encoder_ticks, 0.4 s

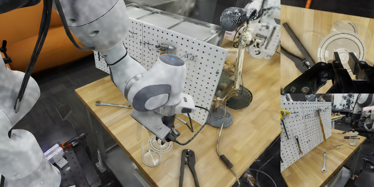R joints -51 11 35 -148 -14 155 -17, 430 -96 141, -2 2 -100, -20 98 2, 21. Camera 114 -449 756, 41 65 -64, 84 -54 0
1473,2176,2448,368,1893,3815,1858,21

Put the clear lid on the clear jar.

1469,2130,2471,310,1927,3849,1856,0
